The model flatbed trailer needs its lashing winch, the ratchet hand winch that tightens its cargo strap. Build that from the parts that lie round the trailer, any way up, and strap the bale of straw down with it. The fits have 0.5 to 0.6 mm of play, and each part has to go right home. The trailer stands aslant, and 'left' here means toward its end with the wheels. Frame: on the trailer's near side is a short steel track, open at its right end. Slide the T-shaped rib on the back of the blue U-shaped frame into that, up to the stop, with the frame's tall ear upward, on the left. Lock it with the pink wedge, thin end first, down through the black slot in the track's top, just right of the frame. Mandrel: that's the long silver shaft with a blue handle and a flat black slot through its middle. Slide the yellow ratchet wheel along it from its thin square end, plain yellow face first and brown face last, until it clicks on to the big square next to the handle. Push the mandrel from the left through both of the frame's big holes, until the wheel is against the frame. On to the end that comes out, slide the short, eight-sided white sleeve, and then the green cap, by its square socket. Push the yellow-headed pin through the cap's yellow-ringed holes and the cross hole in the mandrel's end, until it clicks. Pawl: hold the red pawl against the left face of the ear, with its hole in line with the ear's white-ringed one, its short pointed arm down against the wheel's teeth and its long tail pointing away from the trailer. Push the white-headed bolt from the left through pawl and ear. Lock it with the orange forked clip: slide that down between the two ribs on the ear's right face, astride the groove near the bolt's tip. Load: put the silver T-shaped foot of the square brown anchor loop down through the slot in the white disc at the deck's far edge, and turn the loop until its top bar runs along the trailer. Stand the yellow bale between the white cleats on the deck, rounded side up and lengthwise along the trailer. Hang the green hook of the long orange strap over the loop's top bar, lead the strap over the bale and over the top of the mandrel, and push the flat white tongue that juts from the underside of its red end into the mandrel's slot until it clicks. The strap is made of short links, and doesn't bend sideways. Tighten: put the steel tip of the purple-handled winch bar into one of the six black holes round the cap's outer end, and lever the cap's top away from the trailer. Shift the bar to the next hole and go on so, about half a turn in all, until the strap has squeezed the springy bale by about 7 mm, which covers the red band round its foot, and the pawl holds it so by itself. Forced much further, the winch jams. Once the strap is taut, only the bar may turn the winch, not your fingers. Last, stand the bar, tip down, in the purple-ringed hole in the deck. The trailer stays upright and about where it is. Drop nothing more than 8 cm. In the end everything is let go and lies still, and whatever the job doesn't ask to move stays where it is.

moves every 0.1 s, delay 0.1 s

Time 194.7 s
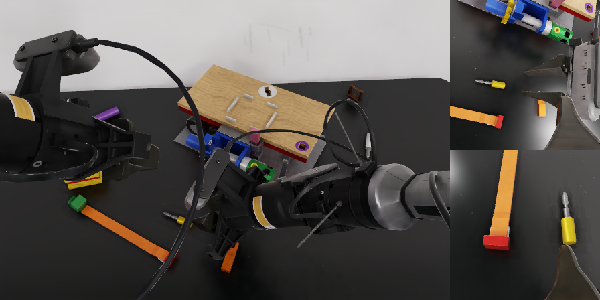C551 R489629323437571531543499590031 L478579312547576544587465467033

R499502499 L510491498511503503500
L510492499510502502500
L508492501509502501500
L506493502508501501500
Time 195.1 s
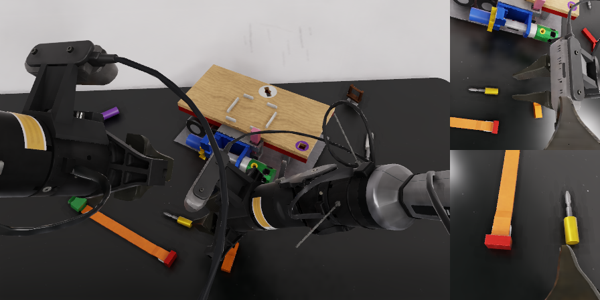C551 R489630323437571530543500590031 L482578309548574547586470459033

L504494504507500501500
L504494504506500500500
L504494504506500500500
L505493503506501500500
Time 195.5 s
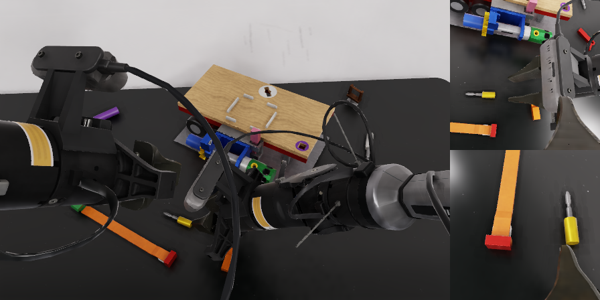C551 R489629323437571530543500590031 L484577307548573548585472456033

L505493504506500500500
L503494506506499500500
L501494508505499499500
L500495508504499499500
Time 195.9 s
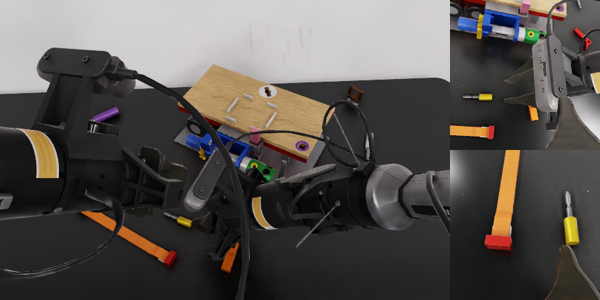C551 R489629323437571530543500590031 L485577306548572549585474454033

L500495508504499499500
L499496508504499499500
L499496508504498499500
L499496507503499499500
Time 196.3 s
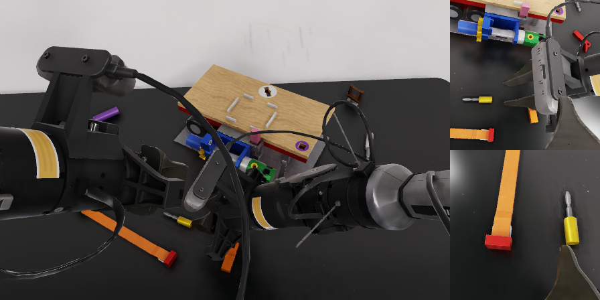C551 R489629323437571530543500590031 L486576307549571550585474454033

L499498505
L499499503
hold
hold
